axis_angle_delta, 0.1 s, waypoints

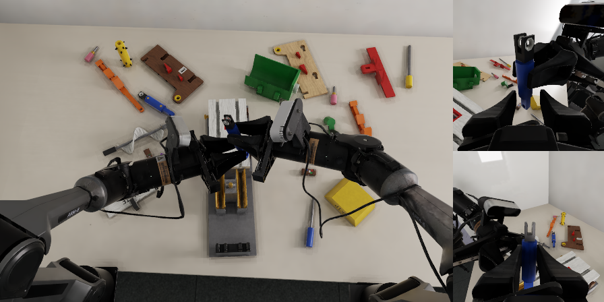R 274 11 249, 28 93 -26, 93 -32 -16, 20. L 257 13 214, 38 -92 -13, -81 -40 42, 34. Camera -3 12 840, 38 3 -93, 5 -100 -1

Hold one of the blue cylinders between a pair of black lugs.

right position: 0.1 0.0 0.1; rotation: 0.75 -0.58 0.31 0.4; gripper: 0.7
left position: 0.6 -0.2 -0.3; rotation: 0.60 0.22 0.77 0.7; gripper: 3.4
